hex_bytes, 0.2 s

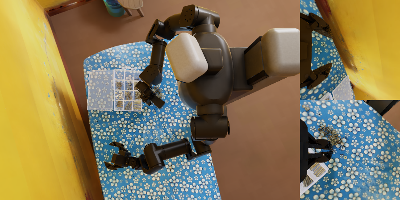R 5 1397 237, 16 98 -13, -67 1 -74, 5. L -257 1305 -73, -80 57 19, 25 2 97, 92. Camera 1433, 0 98 18, 100 0 0

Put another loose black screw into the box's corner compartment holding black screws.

80580B71C7FA806804FFF800800800800800800000
